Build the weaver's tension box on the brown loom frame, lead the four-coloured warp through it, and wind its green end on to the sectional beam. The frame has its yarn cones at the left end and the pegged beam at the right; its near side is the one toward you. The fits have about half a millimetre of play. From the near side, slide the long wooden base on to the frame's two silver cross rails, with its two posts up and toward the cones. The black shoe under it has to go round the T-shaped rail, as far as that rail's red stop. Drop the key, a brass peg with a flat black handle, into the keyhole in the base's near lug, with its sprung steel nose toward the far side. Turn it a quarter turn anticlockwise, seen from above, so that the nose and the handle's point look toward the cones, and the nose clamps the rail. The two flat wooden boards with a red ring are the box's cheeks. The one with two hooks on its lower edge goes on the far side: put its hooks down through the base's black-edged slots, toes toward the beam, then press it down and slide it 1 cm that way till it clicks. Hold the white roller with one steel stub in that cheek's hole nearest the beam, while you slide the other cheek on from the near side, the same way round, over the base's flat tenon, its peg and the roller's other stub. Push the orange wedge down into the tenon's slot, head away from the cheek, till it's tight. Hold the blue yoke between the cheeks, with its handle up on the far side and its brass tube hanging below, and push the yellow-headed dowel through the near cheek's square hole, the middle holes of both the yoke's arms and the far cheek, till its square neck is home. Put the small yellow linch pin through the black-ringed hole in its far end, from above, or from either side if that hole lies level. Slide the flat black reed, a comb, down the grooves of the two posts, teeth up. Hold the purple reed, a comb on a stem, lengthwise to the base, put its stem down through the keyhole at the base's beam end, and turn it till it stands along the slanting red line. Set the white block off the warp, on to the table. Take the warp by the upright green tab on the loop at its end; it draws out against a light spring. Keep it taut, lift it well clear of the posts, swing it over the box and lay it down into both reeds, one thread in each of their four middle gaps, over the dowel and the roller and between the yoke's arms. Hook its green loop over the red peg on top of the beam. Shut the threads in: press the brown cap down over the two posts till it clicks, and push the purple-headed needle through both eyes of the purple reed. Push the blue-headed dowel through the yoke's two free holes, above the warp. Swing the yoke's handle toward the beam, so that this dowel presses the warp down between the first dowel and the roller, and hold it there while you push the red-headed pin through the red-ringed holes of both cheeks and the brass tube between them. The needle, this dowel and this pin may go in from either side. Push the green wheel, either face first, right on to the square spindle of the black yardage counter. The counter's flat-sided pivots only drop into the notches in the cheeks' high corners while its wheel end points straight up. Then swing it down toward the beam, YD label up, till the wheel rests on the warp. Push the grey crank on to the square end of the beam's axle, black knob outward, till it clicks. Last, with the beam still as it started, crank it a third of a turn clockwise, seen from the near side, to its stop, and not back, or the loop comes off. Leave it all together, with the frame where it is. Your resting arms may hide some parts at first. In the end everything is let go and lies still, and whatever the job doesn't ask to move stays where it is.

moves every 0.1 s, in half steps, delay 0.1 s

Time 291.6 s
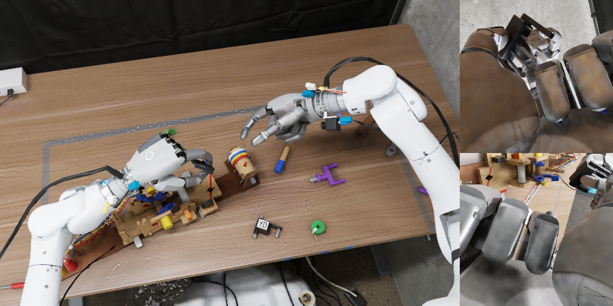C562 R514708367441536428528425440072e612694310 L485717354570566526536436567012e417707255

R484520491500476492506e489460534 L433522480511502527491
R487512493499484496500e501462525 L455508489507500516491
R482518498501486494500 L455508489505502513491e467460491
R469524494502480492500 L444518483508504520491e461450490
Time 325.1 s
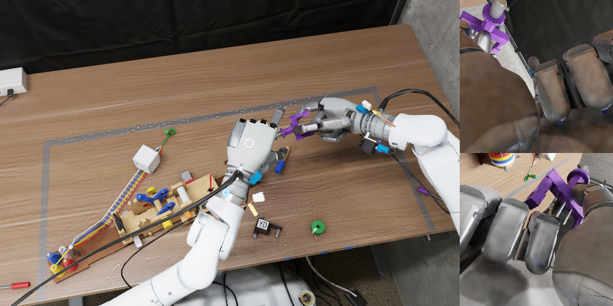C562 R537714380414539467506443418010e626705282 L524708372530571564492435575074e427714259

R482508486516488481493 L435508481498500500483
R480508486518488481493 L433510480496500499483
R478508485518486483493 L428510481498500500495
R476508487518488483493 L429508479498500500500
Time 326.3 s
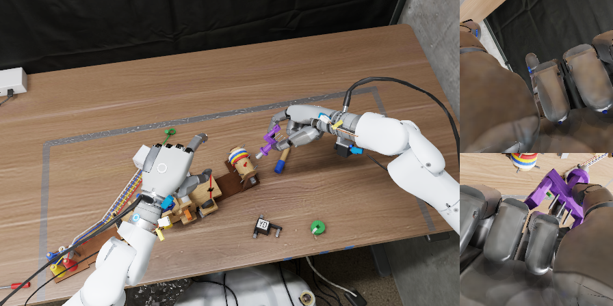C562 R524721373446579471512473404010e629697289 L482715360532573560490440579060e400685234

R466516487516488483493 L427516479e485438464
R466518487518488483493 L427516479496498499500
R466520489518488481493 L429518479
R464520489516488481493 L431516480496500501500
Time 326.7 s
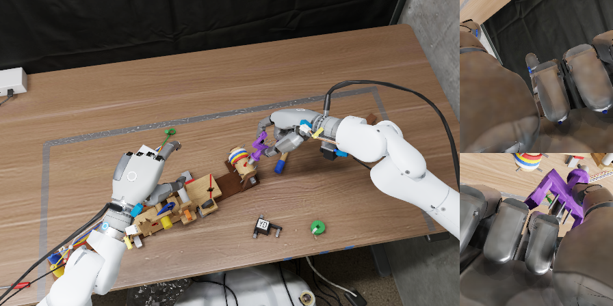C562 R518725372459588478516483403010e627695294 L468717357533574559489441580060e397673228

R462522488516486483493 L429518479
R460522488516486483493 L425518479496500499500e511508447
R460526488516486483493 L423520476e515534438
R458528487516486483493 L418516479496496499500
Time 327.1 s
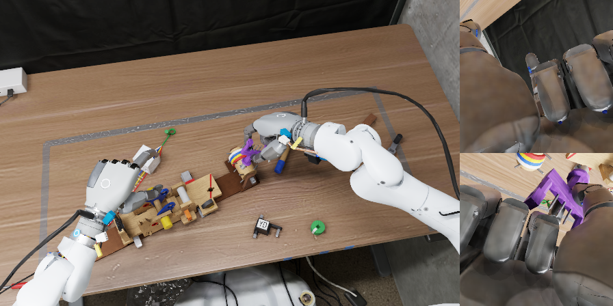C562 R511730371472595486522492403010e623696299 L454721352533576556491443582060e398671220

R458530487516488483493 L420512484496496497500
R456532487514488482493 L424510483e516538460
R456534487514486482493 L422512482496498499500e517544465
R457534489516486483493 L422508484
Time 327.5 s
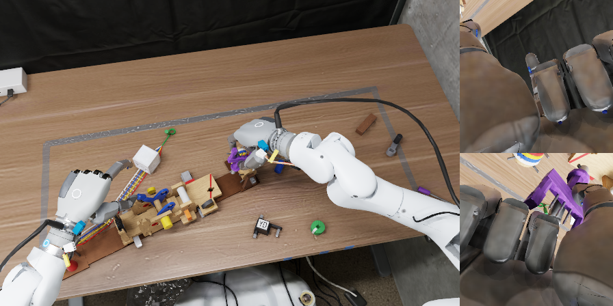C562 R504736369486599496530500405010e616697304 L440725348534578553490447584060e401676213

R455538489516488481493 L423502488
R453544488516488481493 L424508484498498498500
R453542488514488482493 L430512484e507520495
R453548490514486480493 L438510485498498500500e507524497
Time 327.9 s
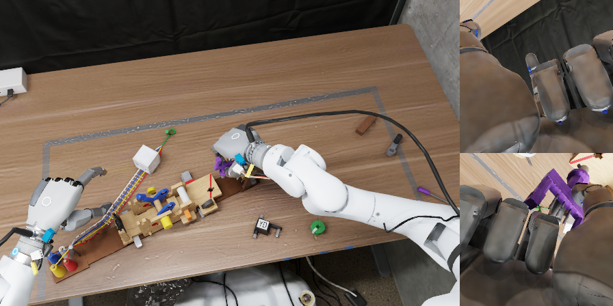C562 R496743368499600508538508408010e607700309 L426726344534578552489448585060e402679211

R449554492517484479493 L441504488498498498500
R457548491514488482493 L453504490
R473556491508492489493 L499506504489502502500
R487568495505496495493 L542510513480504506500e502504500
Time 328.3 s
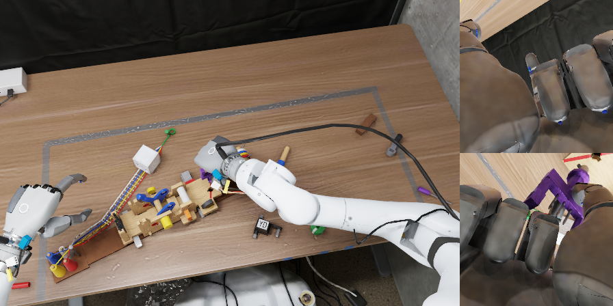C562 R487752368509598518546512412010e599703311 L417729343534580550488452587060e402680211

R496550497 L571508514476506507520e502506502
R499524494 L576502519476504505520
L558498516485504505509
L560502514483506505500
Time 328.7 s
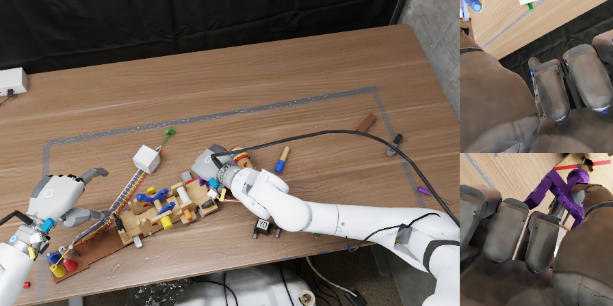C562 R487759367510598519547512412010e598704310 L430731346531589535492466594077e401680213

L567514514474506505500e494506531
L559508512480506506500e499520526
L562498519483506503500
L567504520479504504500
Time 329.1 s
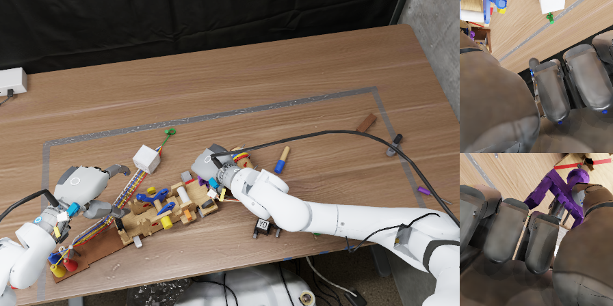C562 R487759367510598519547512412010e598705310 L440734348529594519495482598077e400680219

L556506514482506507500e496512542
L553506511482506507500e504536540
L554502517483504503500
L555494519487504502500
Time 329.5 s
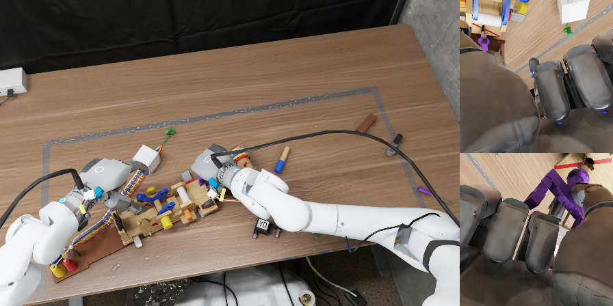C562 R487759367510598519547512413010e598705310 L450737350524597503498497600077e399682227

L542496515491504502500e511540537
L536498511492504500500e514544529
L531496510494502499500
L524496511496502501500
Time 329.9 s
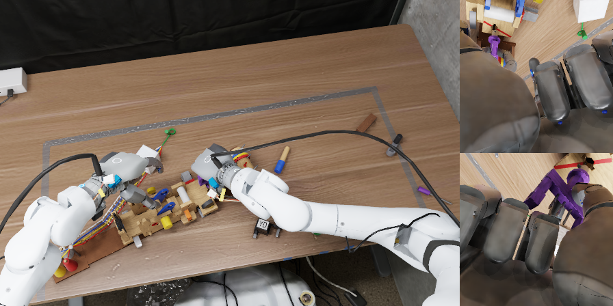C562 R487759367510598519547512413010e598705310 L457737352523597496499504600077e401687234

L521498506496502501500
L521500506496502501500
L521500506496502501500
L521500506494502501500
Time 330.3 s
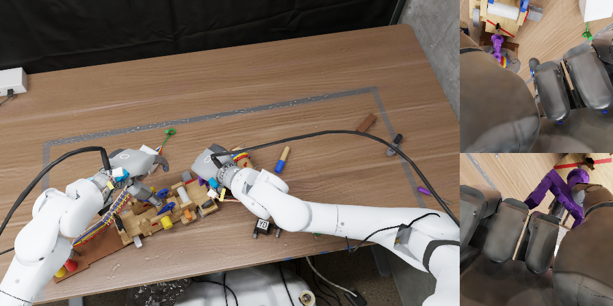C562 R487759367510598519547512413010e598705310 L460738353521597491500509600077e402689238

L517498506
L511496504
L506498501
L504498501
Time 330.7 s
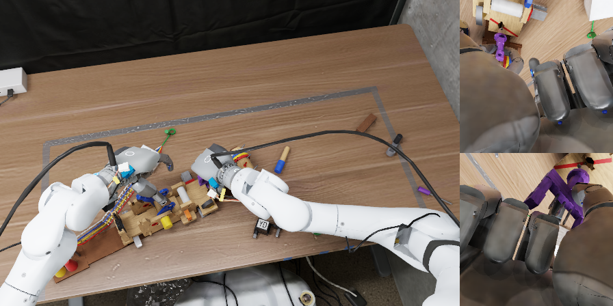C562 R487759367510598519547512413010e598705310 L461738354521597490500510599077e402690240

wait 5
R500506498
R500512498498502500493
R501516496
R501512496
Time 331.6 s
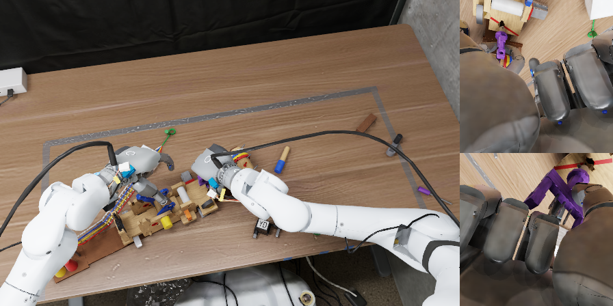C562 R487760367510598519546512412010e597705310 L462738354521597490501510599077e402691240

R501506496
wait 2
R500504498
R500504498
R500504498
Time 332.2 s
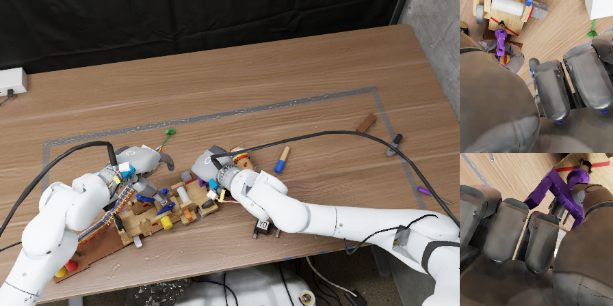C562 R487761367510598518546512412010e597705310 L462738354521597490501510599077e402691240

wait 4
R500502500
R500506500
R500508500
R502508498
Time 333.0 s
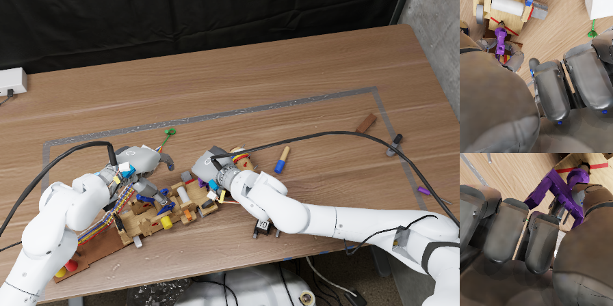C562 R487762367510598518546512412010e597706309 L462738354521597490501510599077e402691240

R500506498
R500508500
R502508500
R500508498
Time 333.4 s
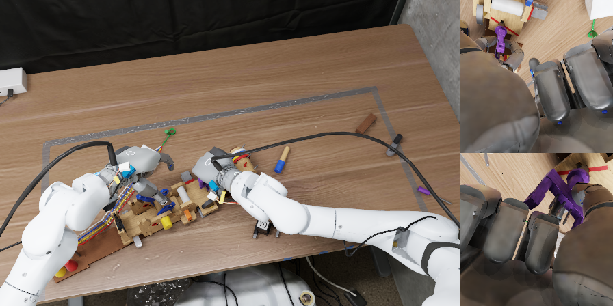C562 R487763367510598518546512412010e597706309 L462738354521597490501510599077e402691240

R500510500
R500516500
R500516500
R500510500
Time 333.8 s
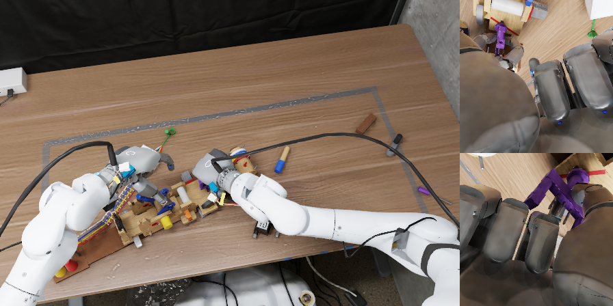C562 R487765367510598518546512412010e597707309 L462738354521597490501510599077e402691240

R500508500
R500508500
R500506500
hold
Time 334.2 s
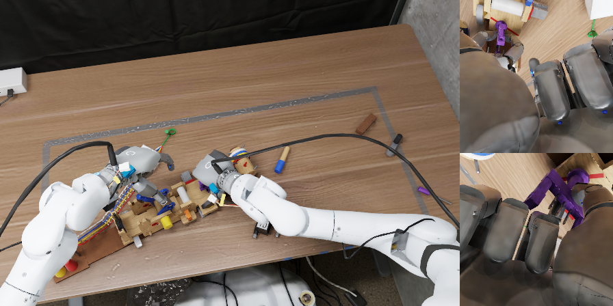C562 R487767367510598518546511412010e597707308 L462738354521597490501510599077e402691240

hold
hold
hold
hold
R500502500
R502504498
R502504498
R500504498
hold
hold
R502502498
hold
hold
R500500500
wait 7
R500500500500484500493
R500502500500468500493
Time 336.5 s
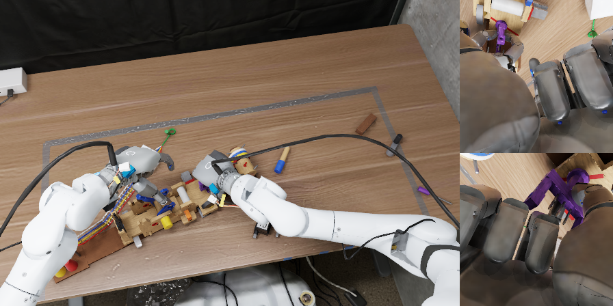C562 R487767367509598519549512414010e598706309 L462738354521597490501510599077e402691240

R502500500500462500493
R502500500500462500493
R502502500500462500493
R502502500500462498493
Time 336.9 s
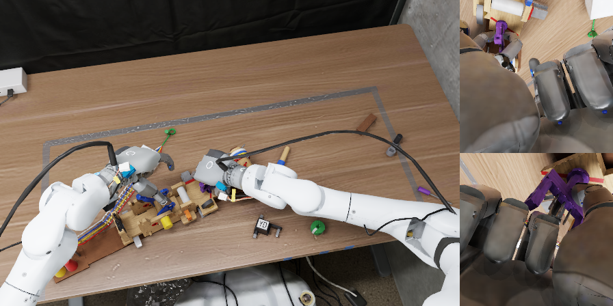C562 R487767367503598521571512431010e603699312 L462738354521597490501510599077e402691240

R504502501500462498493
R504502503500462500493
R504502503500462500493
R502502502500462498493
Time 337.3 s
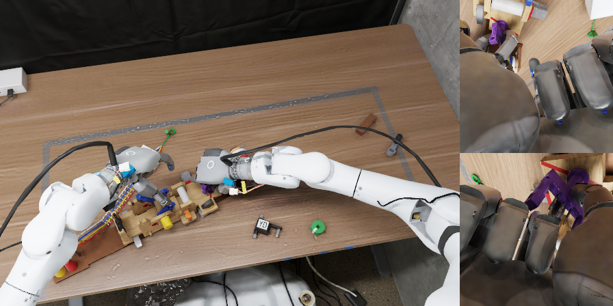C562 R487767367497598521587513453010e602693317 L462738354521597490501510599077e402691240

R502502502500462498493
R502500502500462498493
R502500502500462498493
R501502504500462498493
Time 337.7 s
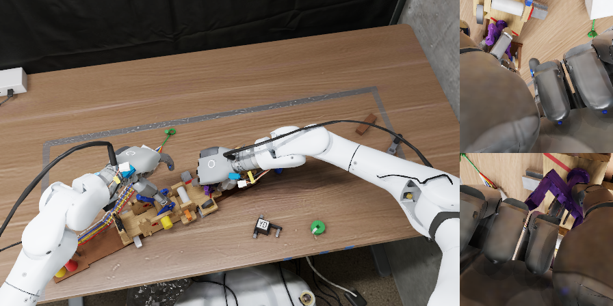C562 R487767366492598520597513479010e594687323 L462738354521597490501510599077e402691240

R501502504500462498493
R501502504500464498493
R501500504498480498493
hold
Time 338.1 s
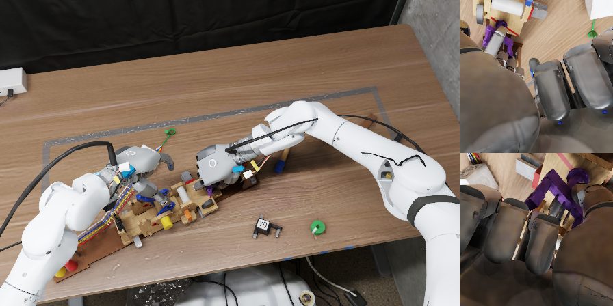C562 R488767366487598517599512502010e583682328 L462738354521597490501510599077e402691240

hold
hold
hold
R500502500502500500514
R500500500500500500508
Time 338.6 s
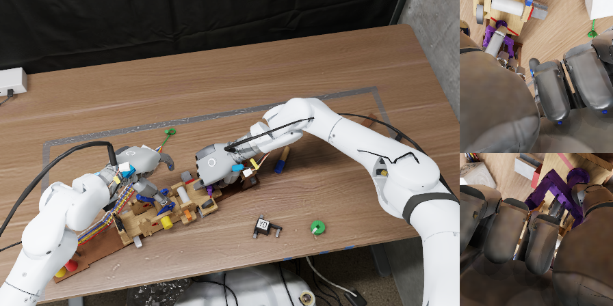C562 R488767366488598517599512502010e581681329 L462738354521597490501510599077e402691240

R500498500500500500515
R500494498500500500513
R498492500500500500506
R498488502
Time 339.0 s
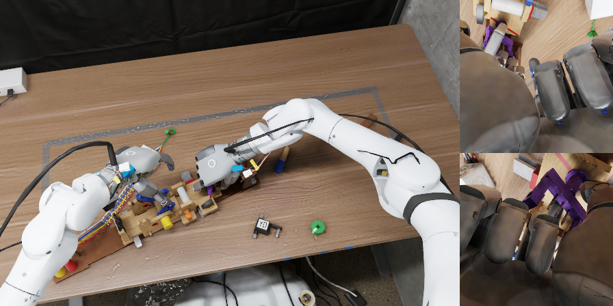C562 R488767366489598517599511502025e582681329 L462738354521597490501510599077e402691240

R498488502
R498490502
R500494500
R500494502
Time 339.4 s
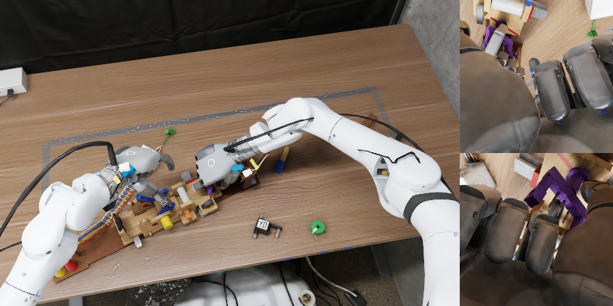C562 R488767366489598517599511502025e582680329 L462738354521597490501510599077e402691240

R498494502
R498496500
hold
hold
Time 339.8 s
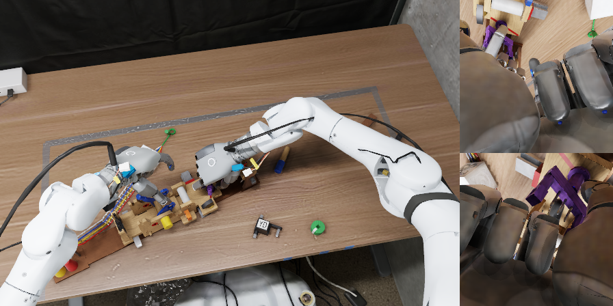C562 R488766366488598517599512502025e583680329 L462738354521597490501510599077e402691241

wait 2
R500472500500502502500 L490512520504508511495
R500444500499504504500 L479522541510516522495
R507434504498516512500 L477522554511520525500
R515440505496526518500 L478520559511520525500
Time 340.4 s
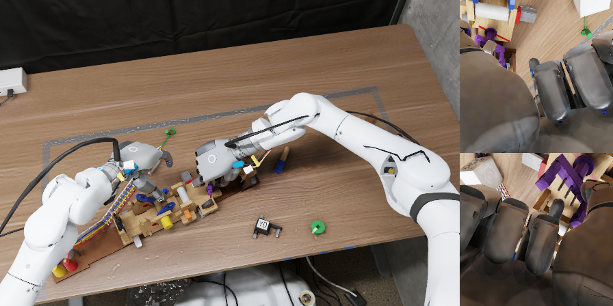C562 R487757366485598516599516496025e590680327 L458741360508600494509505599075e403691247

R534456503494532521533 L475518562511520525500
R546464497492532521533 L475516564511520525500
R558468497492532521515 L475516564511520527500
R564470497494532521500 L477518563511520527500
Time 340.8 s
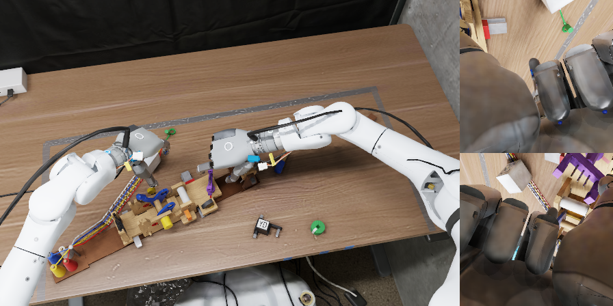C562 R495747368474595516592530473056e609682319 L453746372487599502523501597075e406692258

R570476498494530519500 L481518555511520525500
R570478496492528517500 L480520549510518522500
R552488496496520511500 L487514534505512513500
R554490497496520511500 L488518528505510513500
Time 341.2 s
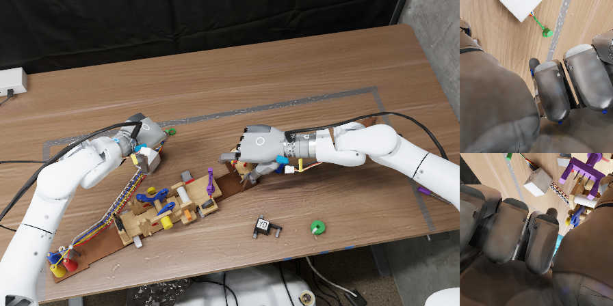C562 R508742369466592519580539455056e625681307 L449750381473596511535499594075e409691267

R560484496493522515500 L483524531508514520500
R559490500496520511500 L487524524507514516500
R559490500496520511500 L490528518507514516500
R566486499495524515500 L486534518507514518500
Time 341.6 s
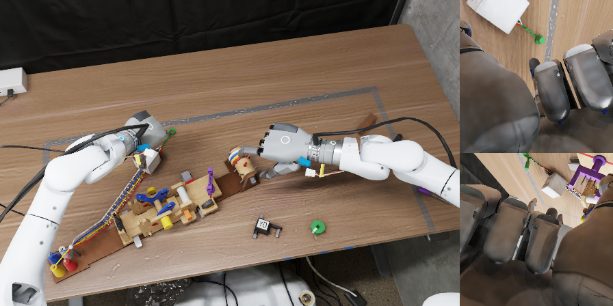C562 R518737369459589521568545442056e634677297 L445754387462590520544498590075e411691271

R565490501495522513500 L491534513505512515500
R564494497494520511500 L490538508504508509500
R566488497493524513500 L488542508501504504500
R562490498496522511500 L489542504499502504500
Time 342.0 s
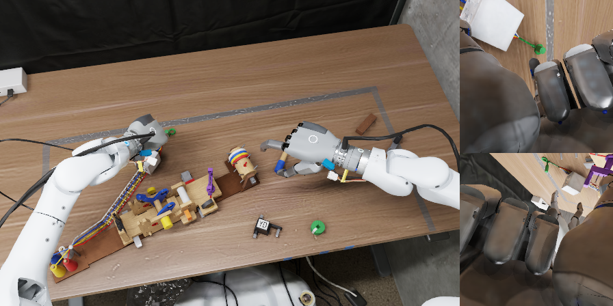C562 R532733371454585526552549430056e640672288 L443762389457586526550499586075e412691273

R558492495496520511500 L495524503
R556492497493520513500 L500506502
R560492498493520513500e513510435
R554492497494518511500e512506443
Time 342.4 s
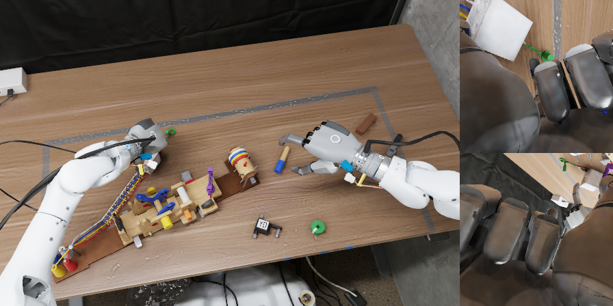C562 R540731371451582529541551425056e643670280 L443765389456586526551500586075e413692273

R550492496494518511500e510502449
R544494497496516509500
R533498497497512505500
R522504494497508504500e505540456
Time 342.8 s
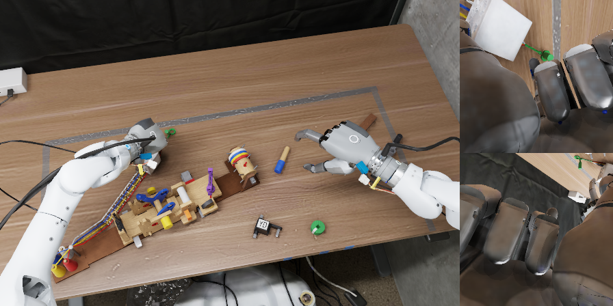C562 R547728371449580532530552420056e645671272 L443765389456586526551500586075e413692273

R517500497497508504500e504558452
R516492501496508507500
R513486505501506506500
R514494501499506504500e495544464
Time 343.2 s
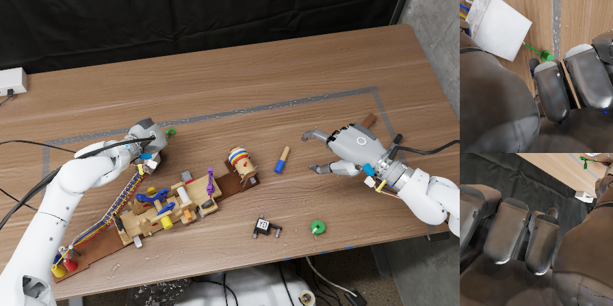C562 R550727371448579533525551418056e645678265 L443765389456586526551500586075e413692273

R510500500e493550464
R504494503
R501490504
hold
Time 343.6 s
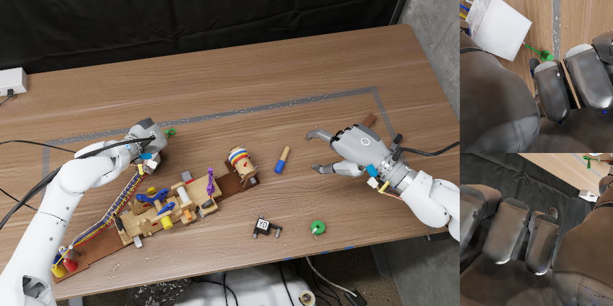C562 R551727371448578534523551417056e645683261 L443765389456586526551500586075e413692273

hold
hold
hold
L496514501500500498494
L493524503500500498494
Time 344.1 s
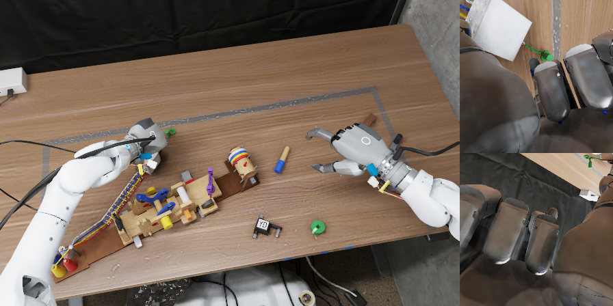C562 R552727371448578534523551417056e645683261 L443765390457586526551499586072e413692273

L494528501
L500524498
L500520500
L498520500
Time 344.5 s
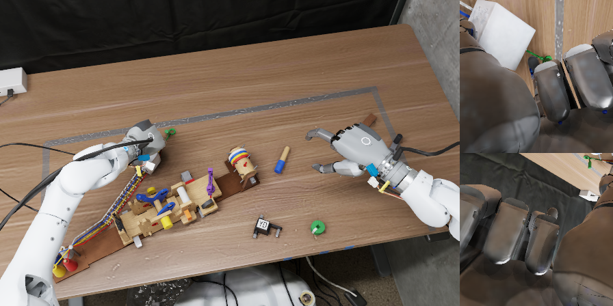C562 R552727371448578534523551417056e645683261 L441769391457586526551499586069e414693274

L498520500
L500514500
L500510498498500500491
L502508500498500500491
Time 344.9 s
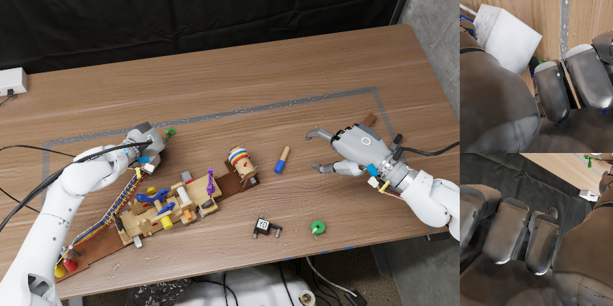C562 R552727371448578534523551417056e645683261 L440772391457586526550500586063e415693275

L502508500
L502506500
L502504498500500500460
L502502498500500500460
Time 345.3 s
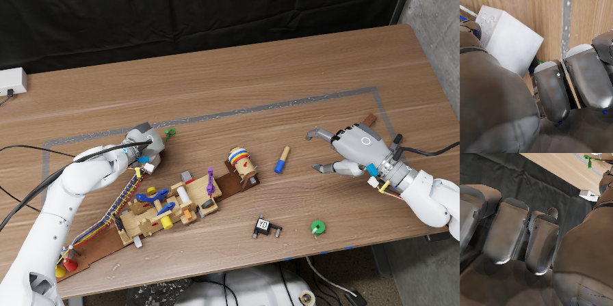C562 R552727371448578534523551417056e645683261 L440772391457587525550500587051e415693275

L502502498500500500460
L502504498500500500460
L500502498500500500460
hold
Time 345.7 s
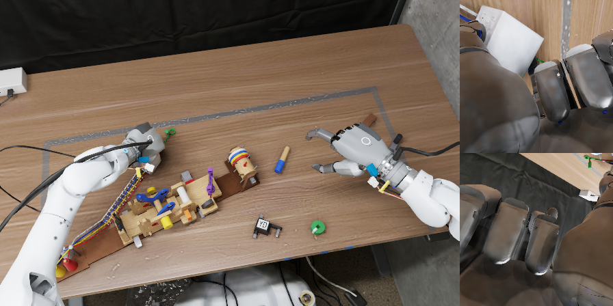C562 R552727371448578534523551417056e645683261 L441772391457587526550499586051e415693275

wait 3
L500470500
L500440500
L468418516502492500490
L437412530504484501490
L420438533504484501490
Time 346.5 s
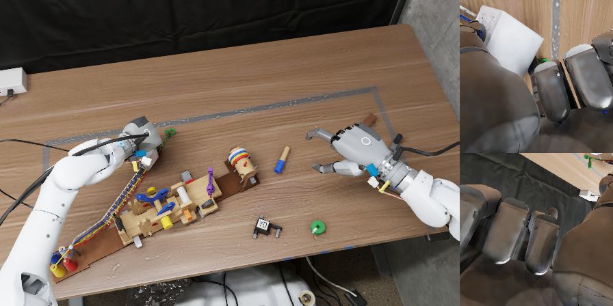C562 R552727371448578534523551417056e645683261 L436761392456587522546500589051e413690275

L422466531502488500490
L425484528500490500490
L451488521500494500490
L457502520500492498490
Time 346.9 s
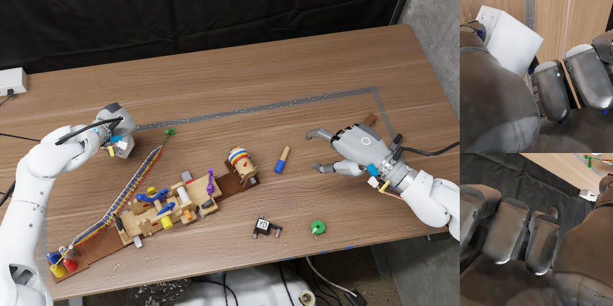C562 R552727371448578534523551417056e645683261 L421757396454587519539500592051e412686278

L455516519500490498490
L449520518500490500490
L460514516500492500490
L481504512
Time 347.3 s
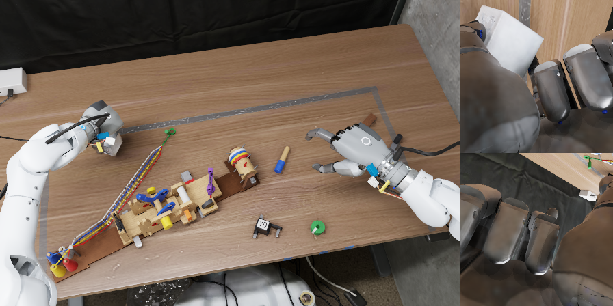C562 R552727371448578534523551417057e645683261 L413761399453587516534500594051e414685281

L494510509
L501516506
L500520502500498500490
L500518502
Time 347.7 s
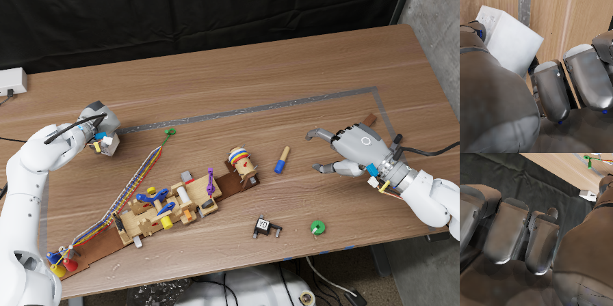C562 R552727371448578534523551417057e645683261 L411763400453587516532500595051e416685283

L502518502
L502516502
L502514502502498500490
L502514502
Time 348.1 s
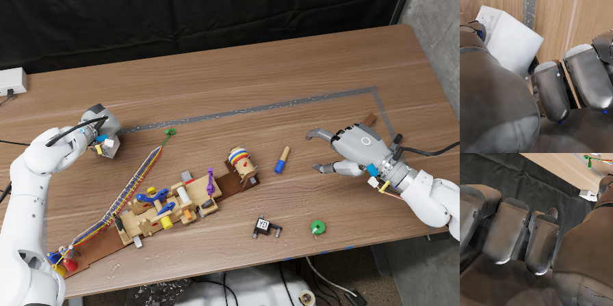C562 R552727371448578534523551417057e645683261 L411767400453587516531500595051e417686283

L502510500
hold
L504498503
L504498503
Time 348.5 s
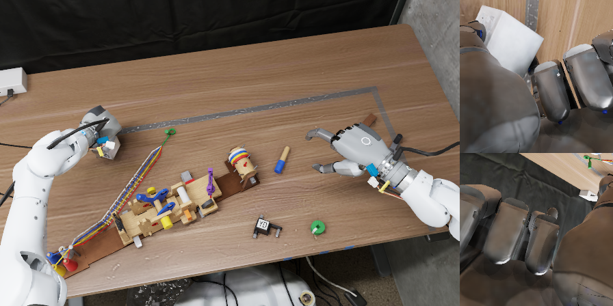C562 R552727371448578534523551417057e645683261 L411768400453587516531500595051e417687283

L504498503
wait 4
L500508502
L498516502
L496512499
L496510499
L496510501
